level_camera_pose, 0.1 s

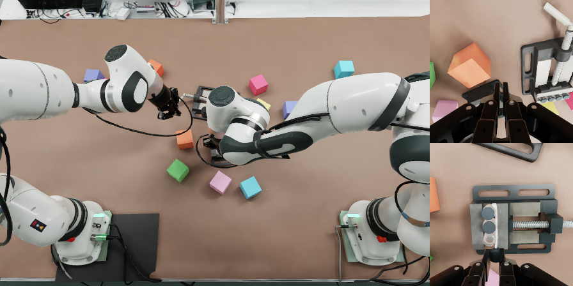R 13 944 338, 1 100 -6, 99 0 11, 15. L -154 894 467, 33 94 -2, 34 -10 93, 6. Camera 1035, -1 93 36, 100 1 0
R503736334501600494599500511015 L462723367533594498534490593006

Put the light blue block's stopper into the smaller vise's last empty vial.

R501738336500600495599501510015 L463726368517599500538493592006
